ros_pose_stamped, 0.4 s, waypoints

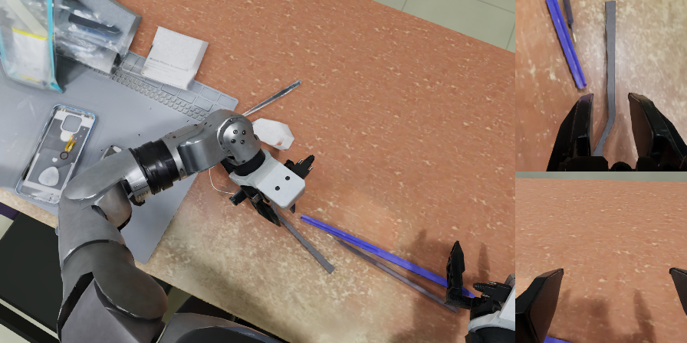R 297 -205 89, 90 27 -35, 27 -96 -4, 81. L 224 70 36, -21 -63 -74, -96 29 2, 25. Camera 65 27 731, 27 15 -95, 49 -87 0
right_pose: {position: {x: 0.2975, y: -0.2054, z: 0.0889}, orientation: {x: -0.816, y: -0.101, z: -0.561, w: 0.096}}
right_gripper: {position: 0.0814}
left_pose: {position: {x: 0.2237, y: 0.0701, z: 0.0359}, orientation: {x: 0.558, y: -0.749, z: 0.204, w: 0.294}}
left_gripper: {position: 0.0251}

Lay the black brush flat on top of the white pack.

right_pose: {position: {x: 0.2974, y: -0.2052, z: 0.0891}, orientation: {x: -0.816, y: -0.101, z: -0.561, w: 0.097}}
left_pose: {position: {x: 0.2215, y: 0.0693, z: 0.0095}, orientation: {x: 0.551, y: -0.754, z: 0.202, w: 0.297}}
left_gripper: {position: 0.0242}
